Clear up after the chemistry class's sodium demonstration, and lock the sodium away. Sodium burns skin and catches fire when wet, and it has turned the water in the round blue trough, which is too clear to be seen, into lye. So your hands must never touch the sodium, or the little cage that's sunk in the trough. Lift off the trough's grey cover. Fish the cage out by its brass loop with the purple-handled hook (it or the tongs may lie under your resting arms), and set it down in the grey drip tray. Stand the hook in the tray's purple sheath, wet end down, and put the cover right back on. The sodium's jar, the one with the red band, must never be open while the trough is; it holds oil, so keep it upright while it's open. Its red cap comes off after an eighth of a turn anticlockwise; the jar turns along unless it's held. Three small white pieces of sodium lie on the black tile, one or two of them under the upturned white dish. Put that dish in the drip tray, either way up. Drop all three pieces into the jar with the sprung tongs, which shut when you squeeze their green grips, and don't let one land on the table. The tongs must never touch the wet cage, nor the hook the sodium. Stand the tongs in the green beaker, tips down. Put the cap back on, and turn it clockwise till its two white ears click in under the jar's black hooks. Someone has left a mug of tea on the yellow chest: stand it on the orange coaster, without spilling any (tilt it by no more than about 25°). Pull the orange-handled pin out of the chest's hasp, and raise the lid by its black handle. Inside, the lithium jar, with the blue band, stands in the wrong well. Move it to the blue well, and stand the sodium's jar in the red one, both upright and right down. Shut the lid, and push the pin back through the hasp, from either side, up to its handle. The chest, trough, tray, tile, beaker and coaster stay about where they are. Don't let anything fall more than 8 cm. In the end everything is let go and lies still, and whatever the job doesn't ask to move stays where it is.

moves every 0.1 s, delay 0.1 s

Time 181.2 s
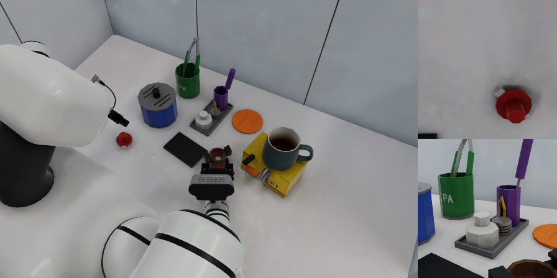C554 R507704381503534594600500497047e516637267 L439685403526591534421499562037e367621367

L496504495
L496504495
L496504495499500501500
L497503496
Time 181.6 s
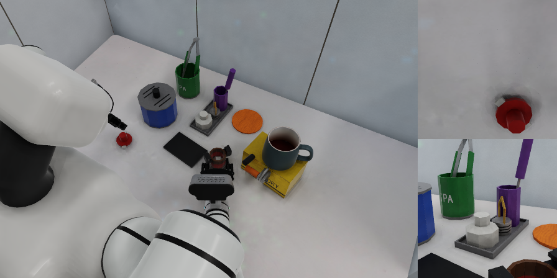C554 R507704381503534594600500497047e516637267 L437686401525591533421500562037e365621365

L498502497
L499501498
hold
hold
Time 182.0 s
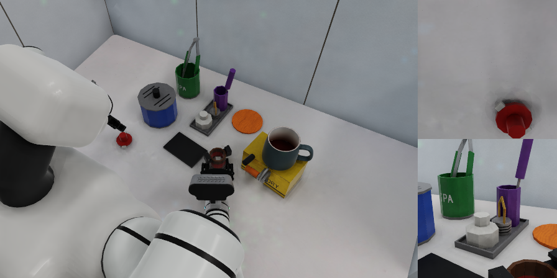C554 R507704381503534594600500497047e516637267 L437687400525591532421500562037e365622364

L501514500
L502528501
L502531501
L503525501
L502515500
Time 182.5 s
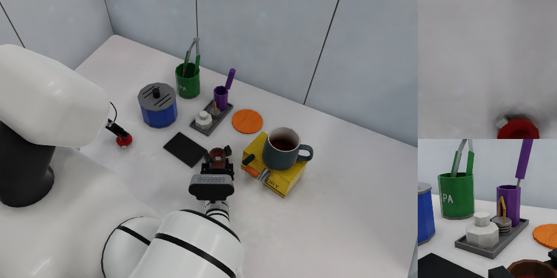C554 R507704381503534594600500497047e516637267 L437697401525591532422499562037e366624362

L502511500
L502512501
L501508500500501500463
L500503499500501500463
